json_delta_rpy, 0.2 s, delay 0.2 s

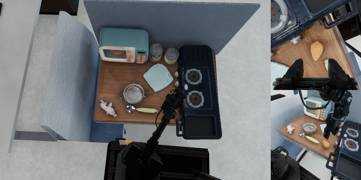R 240 -113 102, 0 1 -100, -92 38 0, 46. Camera 55 18 959, 27 3 -96, 11 -99 0

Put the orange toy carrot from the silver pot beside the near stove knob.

{}
